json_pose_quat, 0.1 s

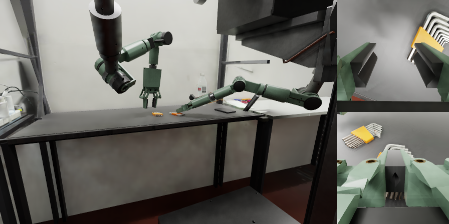R 441 44 25, 68 58 -44, 62 -78 -7, 0. L 464 208 59, 5 9 -99, 34 -94 -7, 45. Camera -377 448 226, 90 -37 -23, -38 -92 0
{"right": {"position": [0.441, 0.044, 0.025], "rotation": [0.202, -0.808, -0.260, -0.488], "gripper": 0.000}, "left": {"position": [0.464, 0.208, 0.059], "rotation": [0.040, -0.984, -0.170, -0.034], "gripper": 0.045}}

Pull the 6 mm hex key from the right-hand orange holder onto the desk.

{"right": {"position": [0.442, 0.046, 0.027], "rotation": [0.199, -0.811, -0.260, -0.485]}, "left": {"position": [0.478, 0.140, 0.044], "rotation": [0.051, -0.967, -0.235, -0.086], "gripper": 0.046}}
